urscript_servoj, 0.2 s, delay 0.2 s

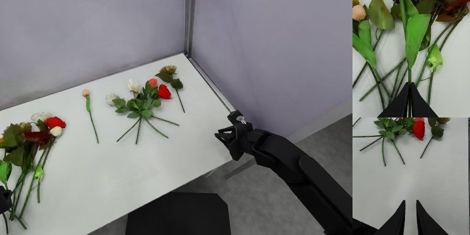R joints 5 32 25 -113 -27 14 43, 433 -116 131, 53 56 -64, 72 -69 0, 16. L joints -46 -29 31 102 47 11 -39, 240 540 68, 46 29 -84, 53 -85 0, 4. Torso joints 32. Base. Camera 220 26 607, 50 1 -87, 3 -100 1
servoj([0.0868, 0.5618, 0.4398, -1.9716, -0.4768, 0.2387, 0.7441]) # right
rq_move(214) # right
servoj([-0.8010, -0.5050, 0.5369, 1.7832, 0.8288, 0.1915, -0.6795]) # left
rq_move(244) # left
set_torso([0.032])
set_base([0.000, 0.000, 0.0000])

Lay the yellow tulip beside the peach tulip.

rq_move(213) # right
servoj([-0.8095, -0.5040, 0.5431, 1.7920, 0.8288, 0.1896, -0.6780]) # left
rq_move(255) # left
set_base([0.000, 0.000, -0.0001])
